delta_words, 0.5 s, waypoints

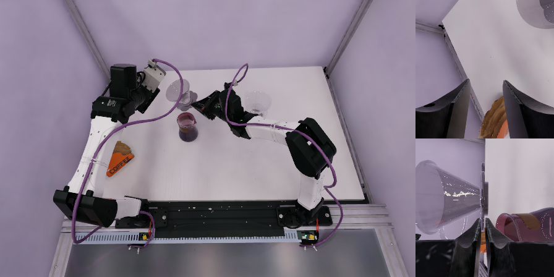R -76 750 573, -64 25 72, 38 93 1, 5. L -259 639 527, 7 60 80, 75 50 -44, 41. Camera 939, -3 87 48, 100 4 0

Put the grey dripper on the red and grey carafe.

R left 9 down 12 near 65 tipnear 1 cw 1 tipleft 22 close 5 L left 11 down 11 away 2 tipnear 1 ccw 3 open 1
